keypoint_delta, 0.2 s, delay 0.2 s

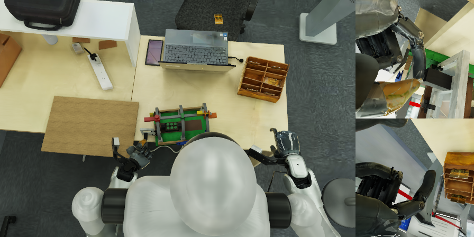R 395 1135 298, -4 91 42, -8 -42 90, 58, tips 24 99 131, 18 162 138, 2 107 74, -19 110 78, -39 109 74. L -155 1259 334, 55 -24 80, -26 -96 -10, 2, tips 56 -120 108, 53 -130 124, 28 -105 67, 7 -114 72, -12 -119 68. Camera 1323, 0 94 33, 100 0 0

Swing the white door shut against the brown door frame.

R500500500500502496500498504t500501500i500500500 L494500508500497499503506499
